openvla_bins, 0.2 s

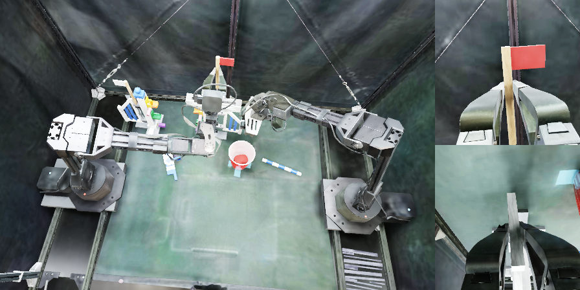R 98 -75 1018, -28 32 91, -16 91 -37, 12. L -1 -209 716, 13 -98 17, 99 13 -4, 10. Camera 984, 1 -42 -91

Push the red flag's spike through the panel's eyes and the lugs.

126 131 128 124 130 127 0 128 128 128 128 128 128 0
